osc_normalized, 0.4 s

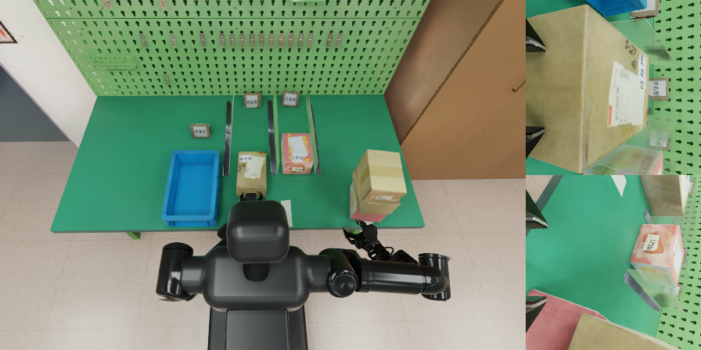R 299 -430 64, 82 35 -46, 44 -89 11, 67. L 467 25 53, 93 0 -37, 0 -100 0, 72. Camera -170 -5 1337, 50 -2 -86, -1 -100 1

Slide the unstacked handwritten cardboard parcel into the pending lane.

[-0.050, -0.347, 0.009, 0.026, 0.015, -0.129, -0.41, 0.336, 0.005, -0.002, 0.006, 0.009, 0.012, -0.35]
